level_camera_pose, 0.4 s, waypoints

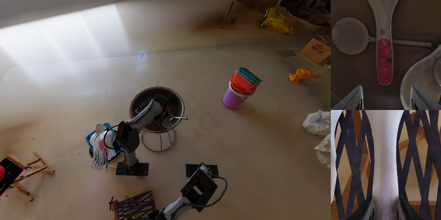R -87 991 -148, -43 88 -18, -33 3 94, 25. L -46 811 440, -16 97 19, 93 9 35, 47. Camera 1352, 0 85 52, 100 0 0
R478748213457588482467503594025 L489703360484597519593509535047

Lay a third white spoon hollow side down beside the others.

R478748213455588483467502595000 L488703359483597518593510534048
